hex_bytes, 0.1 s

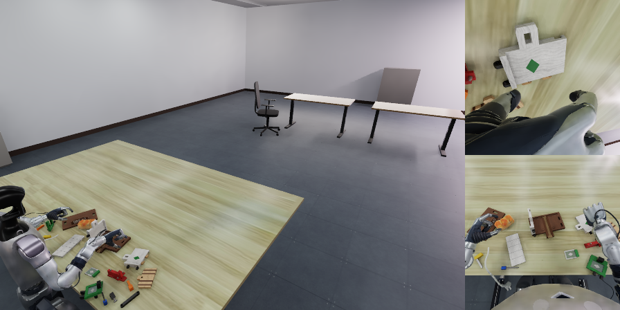R -593 980 1048, 52 85 14, 23 -29 93, 50, tips -1 65 137, 1 129 134, -11 81 86, -26 81 86, -39 85 77. L -972 931 1214, 94 32 -10, 24 -43 87, 42, tips -1 70 136, -1 127 135, 12 82 88, 27 82 88, 40 86 79. Camera 1109, 0 41 91, 100 0 0

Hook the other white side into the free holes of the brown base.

8937EA87F86C78678C67D8008008008008008008008008008008008008008008007EC8077B57BE8B78667D1800800800800800800800800800800800800800800800
